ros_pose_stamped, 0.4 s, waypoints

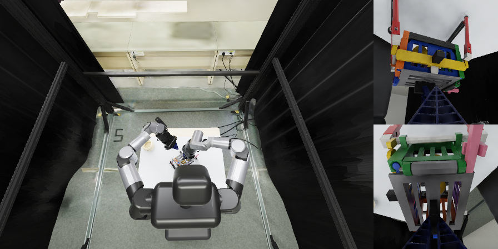R 295 3 250, -15 23 -96, -84 -53 0, 10. L 361 59 272, -32 -48 -81, 84 -54 -1, 0. Camera 40 -1 1440, 42 -1 -91, -2 -100 1
right_pose: {position: {x: 0.2953, y: 0.0026, z: 0.2504}, orientation: {x: -0.867, y: 0.478, z: 0.124, w: 0.066}}
right_gripper: {position: 0.0099}
left_pose: {position: {x: 0.3612, y: 0.0589, z: 0.2725}, orientation: {x: 0.836, y: 0.456, z: -0.271, w: 0.142}}
left_gripper: {position: 0.0000}

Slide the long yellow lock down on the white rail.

right_pose: {position: {x: 0.2946, y: 0.0046, z: 0.2468}, orientation: {x: -0.868, y: 0.476, z: 0.123, w: 0.072}}
right_gripper: {position: 0.0000}
left_pose: {position: {x: 0.3650, y: 0.0642, z: 0.2797}, orientation: {x: 0.836, y: 0.457, z: -0.271, w: 0.142}}
